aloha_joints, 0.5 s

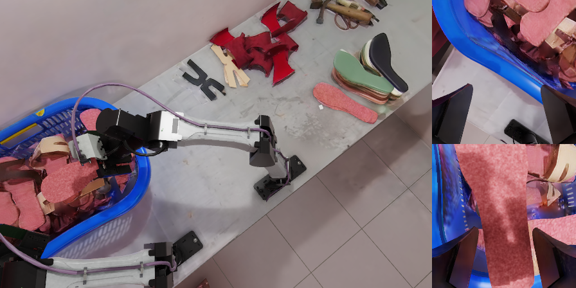R joints 52 112 119 -41 -17 -20, 301 213 293, 26 81 -52, 97 -23 13, 68. L joints 59 82 108 -76 16 18, 191 473 330, 56 38 -74, 57 -82 0, 87. Camera -39 85 1074, 25 -18 -95, -58 -81 0
[1.023, 1.434, 1.880, -1.322, 0.282, 0.317, 1.00, 0.903, 1.950, 2.085, -0.715, -0.300, -0.345, 0.78]

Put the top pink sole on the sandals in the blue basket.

[1.023, 1.434, 1.880, -1.322, 0.282, 0.317, 1.00, 0.966, 2.406, 2.661, -0.786, -0.196, -0.291, 0.59]
